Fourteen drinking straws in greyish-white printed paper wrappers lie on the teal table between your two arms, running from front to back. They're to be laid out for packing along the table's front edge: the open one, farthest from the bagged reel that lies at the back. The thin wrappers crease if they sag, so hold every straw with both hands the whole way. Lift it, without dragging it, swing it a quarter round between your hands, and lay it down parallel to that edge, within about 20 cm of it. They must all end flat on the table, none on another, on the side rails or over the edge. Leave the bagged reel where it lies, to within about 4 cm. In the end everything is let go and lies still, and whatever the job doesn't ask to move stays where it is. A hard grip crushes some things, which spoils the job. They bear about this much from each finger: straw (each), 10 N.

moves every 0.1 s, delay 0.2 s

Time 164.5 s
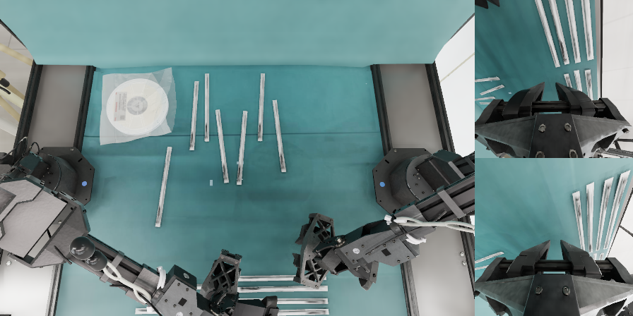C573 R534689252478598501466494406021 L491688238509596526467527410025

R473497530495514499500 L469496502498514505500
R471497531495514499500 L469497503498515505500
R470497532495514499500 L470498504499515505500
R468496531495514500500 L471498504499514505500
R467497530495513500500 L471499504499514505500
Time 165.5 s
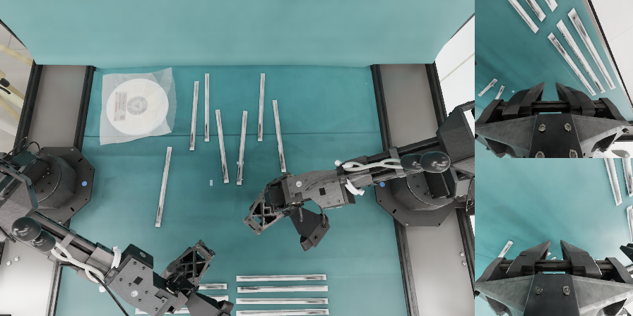C573 R513688276481598497434485427021 L473687244507598520433519428025

R475496519497509501500 L482501505500509504500
R470495519496510502500 L481501508500511505500
R465495525495512502500 L478501510501513505500
R474495520496509502500 L483502507501509504500
R473495518496510501500 L484502508501509504500
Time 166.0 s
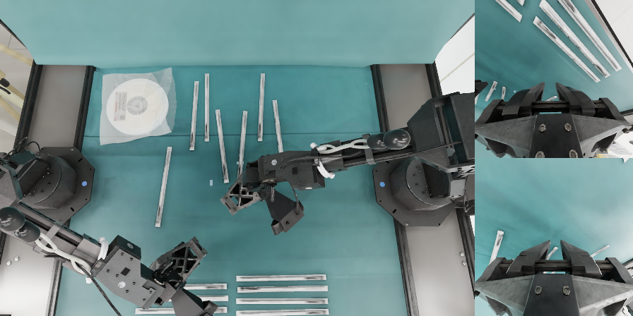C573 R500688287481598495423481439021 L466686247504598520420516442025

R467494518496511502500 L482503511501511505500
R462493522496513502500 L480503515501512505500
R473493518497510502500 L485503511501508504500
R472493516497510503500 L485504513501508504500
R466494516496511503500 L484504516502511505500
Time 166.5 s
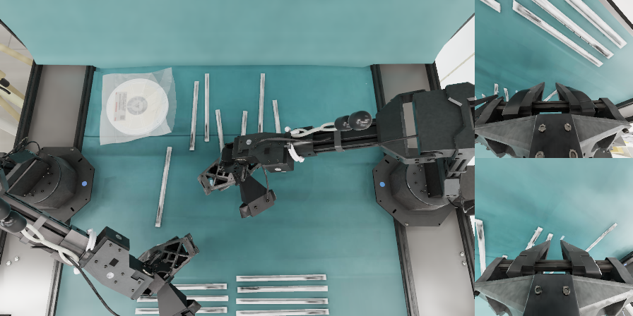C573 R490688294480598493415479452021 L461686251503598521412513454025

R460495520495513504500 L482505520502513505500
R471493517497510503500 L486505515502508504500
R470493516497511504500 L487506517502509504500
R464493514496512504500 L484508520503512505500
R460494517495513504500 L484508522503513505500
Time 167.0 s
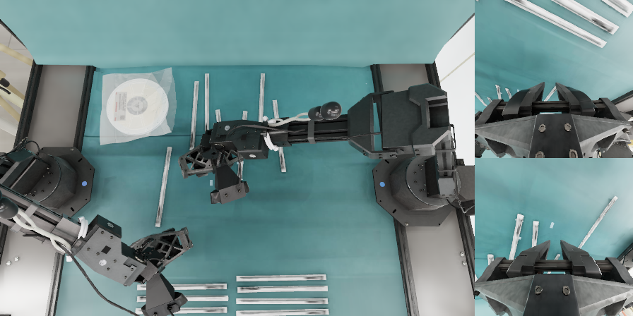C573 R478690301478597492409476467021 L457686256503597523406510468025

R460493517495515505500 L484508524503513505500
R462492515496515505500 L484509524504513506500
R465491512497513506500 L485509522504512505500
R474491509498508505500 L486508517503509504500
R477489508498507505500 L488507515502508504500
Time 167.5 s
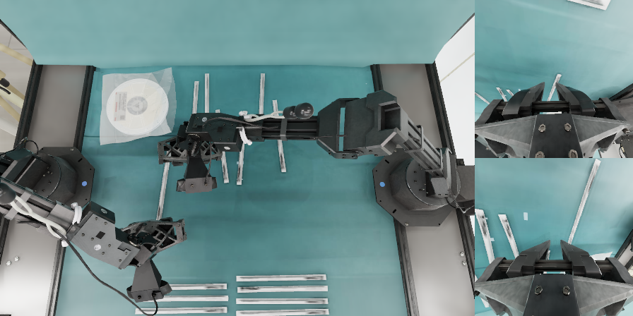C573 R462692306473596491404472489021 L453688266503596527401506489025

R479488508498508505500 L488506514502507504500
R481487506498508505500 L489506514502506504500
R483486505498506504500 L488506512503506504500
R485486505499505504500 L489506510502505504500
R486485505499505504500 L489506510502505503500
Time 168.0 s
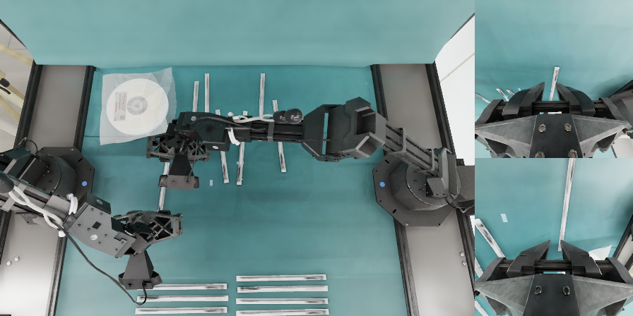C573 R456693308470595491405470500021 L451688271504596529400504500025

R486485506499505505500 L489506510502504503500
R486485505499505505500 L489506510502504504500
R488484505499504504500 L490506508501503504500
R491484504500502504500 L491506505501502503500
R494484504500501504500 L492506504501501503500
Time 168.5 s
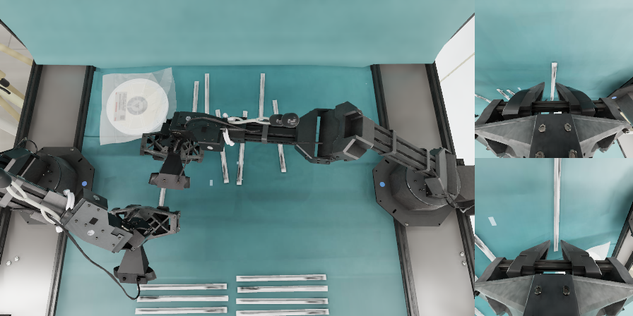C573 R452694309469595492405469505021 L451689273504595530400503506025

R494483504500501504500 L492506503
R495484503500501503500 L492506503
R495485503500501503500 L491506502
R495486503500501503500 L493505502
R496489502 L496504501
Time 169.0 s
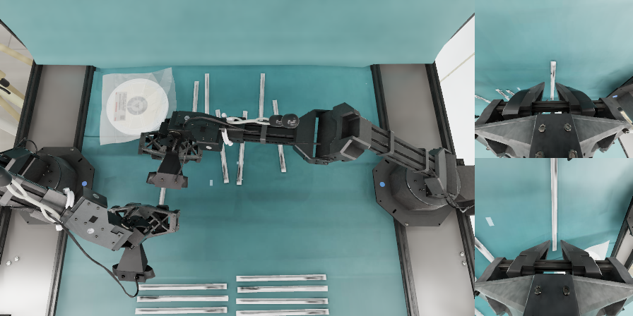C573 R451693309468594492405468506021 L450689274504595531400502507025

R497490501 L497503500
R498492500 L498502501
R498492500 L498502501
R498493500
R499495500
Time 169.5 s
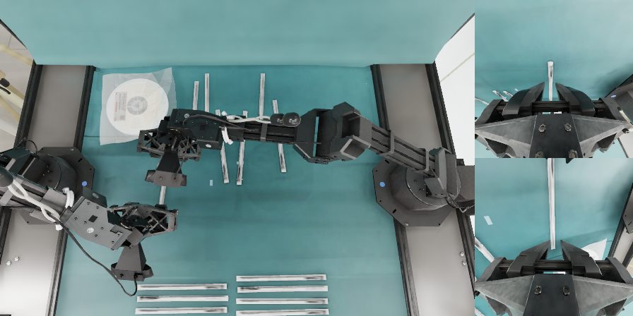C573 R451692310467594492406467507021 L449690274503595531400501507025

R500498500
hold
hold
hold
R501502500
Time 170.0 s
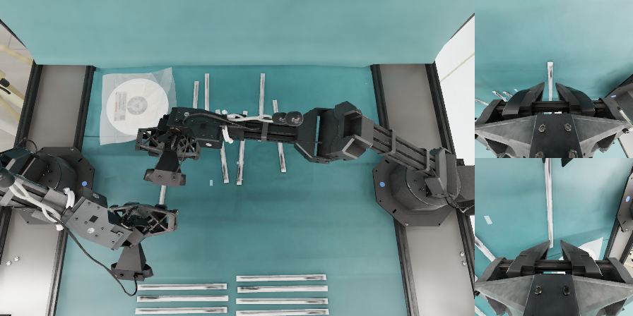C573 R450690310466594492406466507021 L448690274502595531400500507025

R501502500
hold
R501502500
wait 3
R500507502 L500506502
R501513504 L500512503
R500514505 L499514505
R501516504 L501511504
R501518501 L500510503
R502521499 L500509502
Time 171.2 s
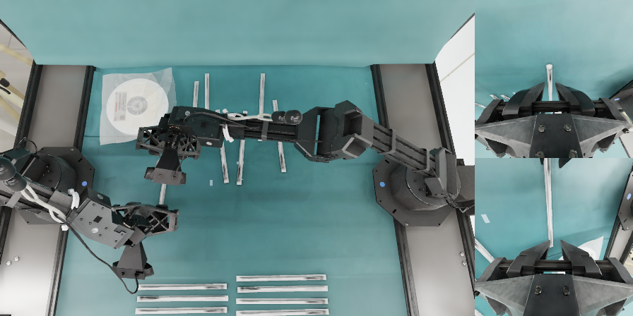C573 R450690311464593492407465508021 L448694275502595531400500508025

R502522498 L500509501
R503524498 L500509501
R503524498 L500508502
R503520498 L501505501
R503517498 L501502501
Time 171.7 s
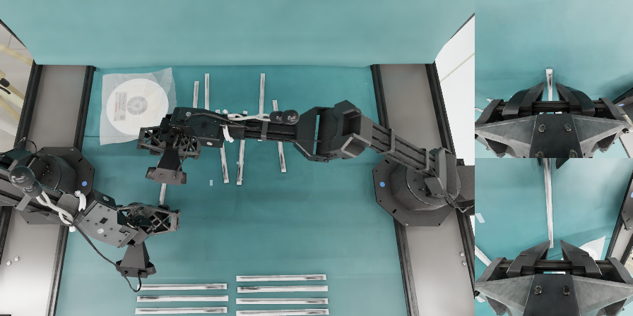C573 R450693312464593493407464508021 L448698275502595531400500508025

R503515498 L500501502
R503516499
R503515499
R502512498
R500505498
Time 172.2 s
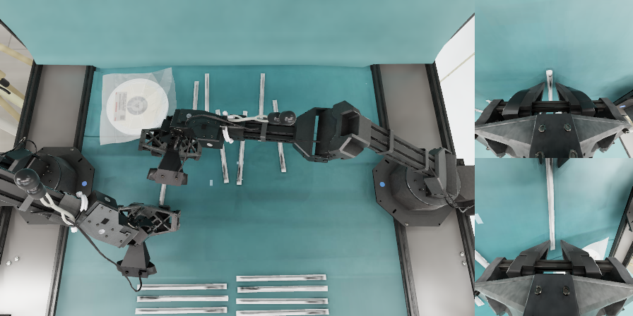C573 R450696311465593492407465508021 L448698275502595531400500508025

R500503498
R500502500
hold
R499501500500500500491 L500500501
R500504499500500500491 L499500501
R500502499500500500490 L500499501500499500481
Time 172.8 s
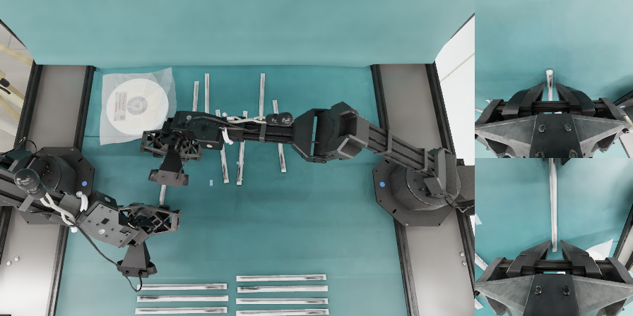C573 R450697311466594492406466507018 L448698275502595531400500508025

R500502499500500500495 L500500501500500500481
L499500501500500500490
R501501498
R501501499
hold
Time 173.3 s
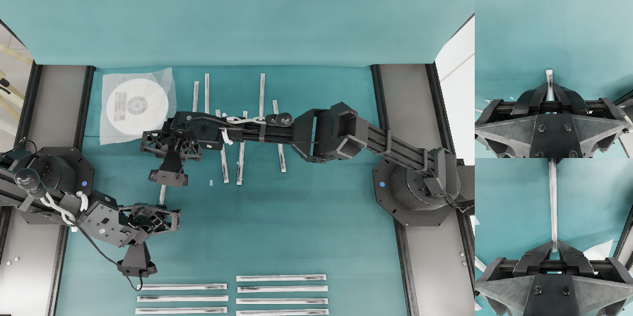C573 R450698311465593492406466507008 L448698276502595531400500507007

R501501499
R501501499
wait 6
R501485500 L501484500
R501469500 L500470501
R500470500 L501473500
R496474499 L504482499
R493477500500500504500 L504491498
R493479500500500504500 L505493498
R493479500500501504500 L505493498
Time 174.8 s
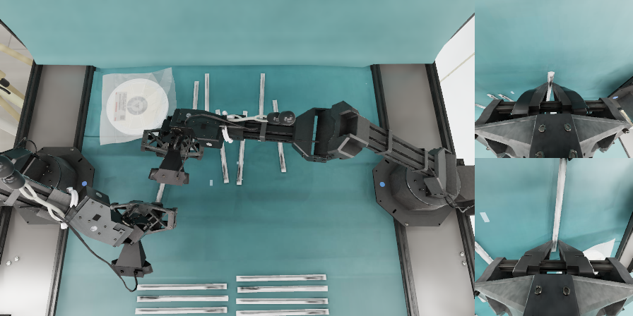C573 R452696312469595492405469507009 L447693276501595532400498508007

R493479500501501504500 L505493498
R494482499501500504500 L504495498
R495486500501500503500 L504497498
R497493499 L502498498
R499497499 L502499499
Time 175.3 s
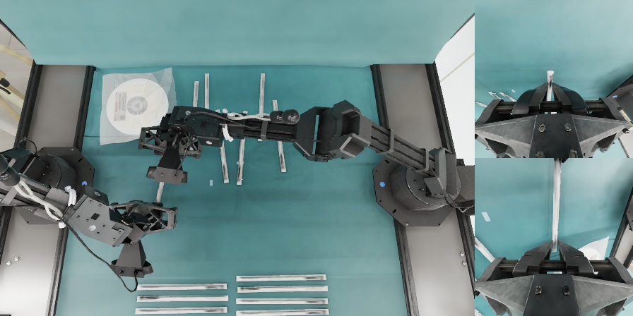C573 R451692312467594492406467508009 L448691276502595531400499507007

hold
hold
hold
hold
hold
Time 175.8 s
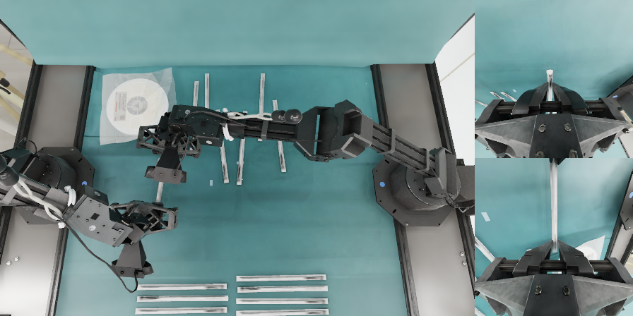C573 R450690312465594493406466507008 L448691276502595531400500507007

R504500496500503500500 L499498496500503500500
R507498493499507500500 L498496494500507500500
R513495482499513500500 L496493486500514499500
R519495474500518499500 L493492479501520500500
R521496467501520499500 L491495475501523500500
R522500464501520499500 L490500476501524501500
R516503476501513500500 L493502485501515501500
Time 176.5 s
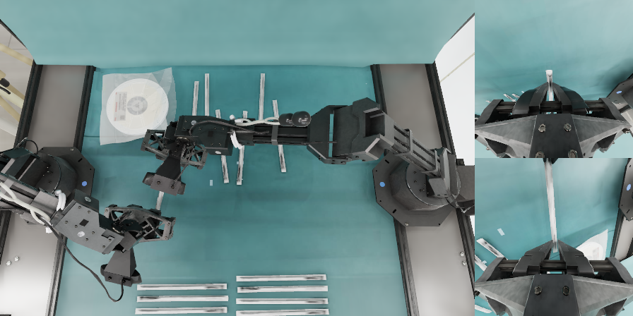C573 R456687304464593500411466530008 L448688269510595529404501527007

R515504476501512500500 L494503487501514501500
R518505473501515499500 L495503485501517501500
R515505474500512499500 L495503487501514501500
R514504469501511499500 L495503484501515501500
R516504466501514499500 L496503484501517500500
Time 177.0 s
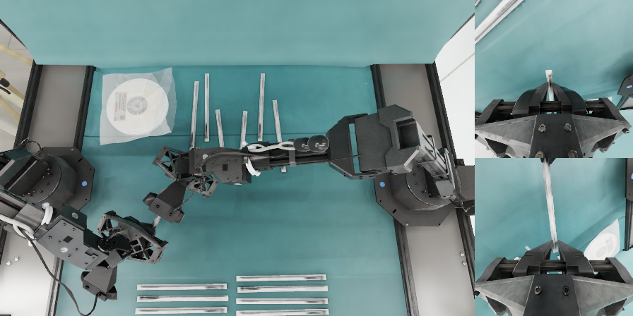C573 R463687292465593509421466551008 L447687261517595526414501551007

R515504469501512499500 L496503485501515500500
R515504465501511499500 L498502484501516500500
R517504464501514499500 L499503485502516501500
R515504466501512499500 L500503486501514501500
R515504463501511499500 L501503484501515500500
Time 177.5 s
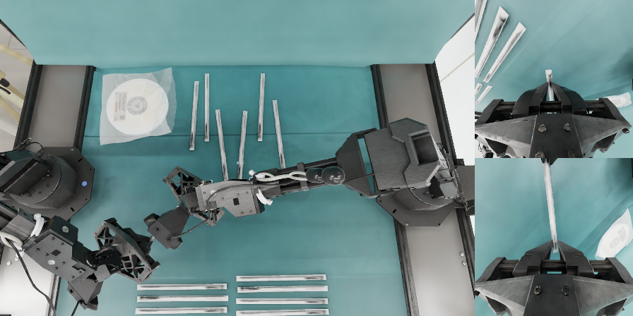C573 R469687282468593516434466567008 L446687254522595522427501568007

R515505462501513499500 L502504484501516500500
R514504465501512499500 L502504485501515500500
R513505463501512499500 L503504485501515501500
R511505462501514499500 L504504484501516501500
R509506467501512499500 L502504487501514501500
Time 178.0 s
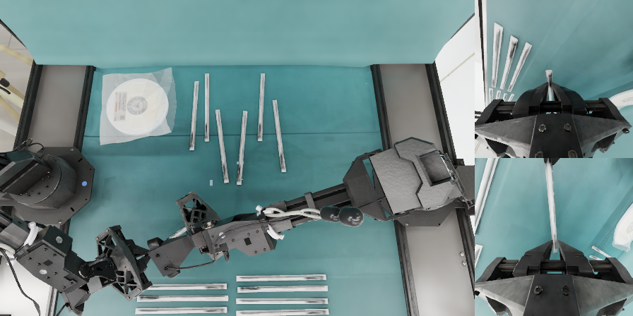C573 R476686266473594523453467581008 L447687246527595515447502585007

R509510466502513498500 L504504487501515500500
R509511464502515498500 L505504487501516500500
R507511471502512498500 L505504489501513500500
R506515470502513499500 L506509489501514500500
R506520470502516499500 L507513490501516500500
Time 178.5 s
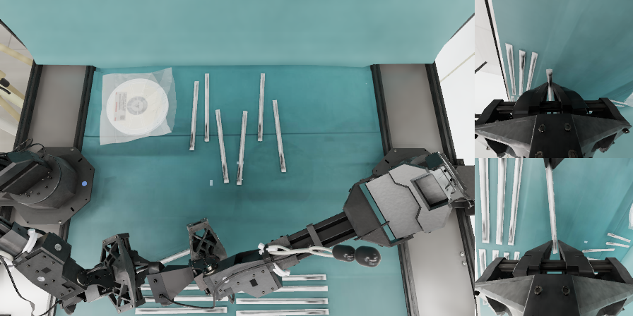C573 R481685252479594527471467590008 L448687240530595509467501595007

R505520476502513499500 L506512492501513500500
R504519479502511499500 L507511494501512500500
R503518483502512498500 L506511496501512501500
R503518484502512498500 L506510497500511501500
R502517489502509498500 L506509498500508501500
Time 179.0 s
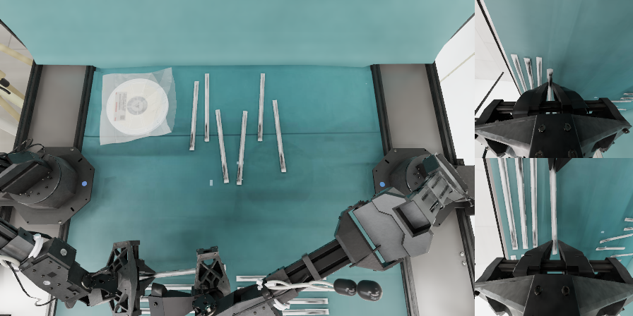C573 R484688238486594531492467594008 L449690235532595502492500600007

R500519496502505498500 L504511500500503501500
R499521502502502499500 L503513502
R498522506 L502514503
R498522507 L503514504
R499522508503500498500 L502514504
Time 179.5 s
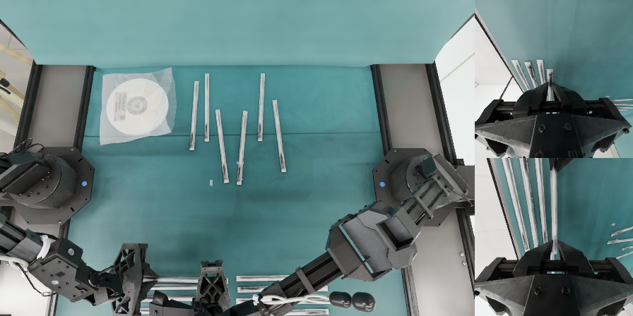C573 R485690233488594532500468595008 L450693233532595499501501600006

R498523509503501498500 L501514505
R498523510503501498500 L501513505
R497519510 L501510505
R497515509 L500508506
R497513509 L499507507
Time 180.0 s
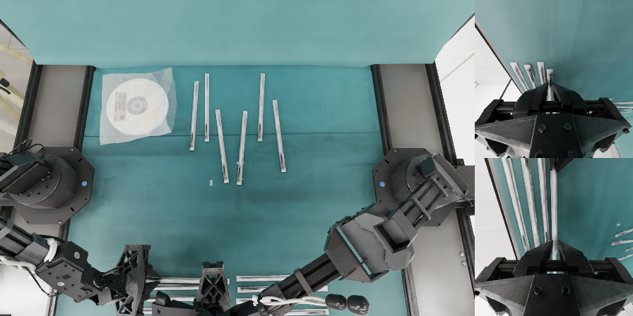C573 R485694232489594532500468595008 L451696232532595498501502600006

R497514509 L500507507
R496512509 L499507507
R497509509 L499507507
R497504507 L499505506
R497502505 L500504504
